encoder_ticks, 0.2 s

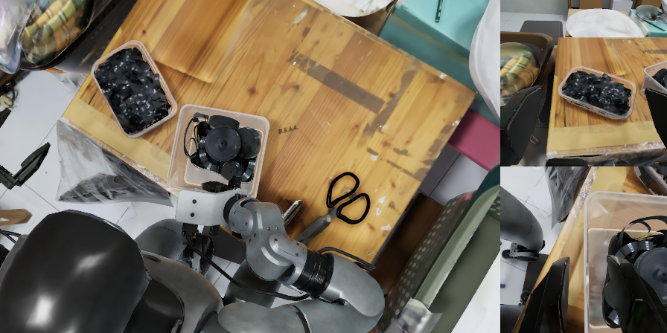R joints -39 -48 46 -56 12 61 43, 144 -2 98, 2 66 -75, 98 13 13, 27. L joints 11 18 79 -40 -24 49 -83, 154 284 196, 90 -35 -25, -36 -93 4, 82. Camera 186 -147 905, 4 11 -99, 31 -95 -9
1609,1506,2569,1415,2179,2741,2538,27,2178,2255,2943,1593,1777,2604,1103,82

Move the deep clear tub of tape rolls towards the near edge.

1616,1505,2589,1429,2164,2718,2526,27,2178,2255,2943,1593,1777,2604,1103,82
